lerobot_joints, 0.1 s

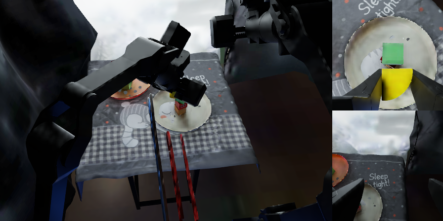R joints 4 79 91 -48 1 0, 389 -221 336, 81 5 -58, 7 -100 1, 70. L joints -39 119 107 -49 -1 -1, 400 -73 135, 38 -30 -88, -62 -79 0, 24. Camera -128 -1 710, 62 -5 -78, -9 -100 -1
{"right_j1.pos": 4.2, "right_j2.pos": 78.6, "right_j3.pos": 91.1, "right_j4.pos": -48.1, "right_j5.pos": 0.7, "right_j6.pos": -0.2, "right_grip.pos": 82, "left_j1.pos": -39.1, "left_j2.pos": 119.0, "left_j3.pos": 106.6, "left_j4.pos": -48.9, "left_j5.pos": -0.6, "left_j6.pos": -0.7, "left_grip.pos": 28}

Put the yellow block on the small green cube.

{"right_j1.pos": 4.2, "right_j2.pos": 78.6, "right_j3.pos": 91.1, "right_j4.pos": -48.1, "right_j5.pos": 0.7, "right_j6.pos": -0.2, "right_grip.pos": 81, "left_j1.pos": -39.1, "left_j2.pos": 120.0, "left_j3.pos": 108.2, "left_j4.pos": -49.4, "left_j5.pos": -0.7, "left_j6.pos": -0.9, "left_grip.pos": 16}
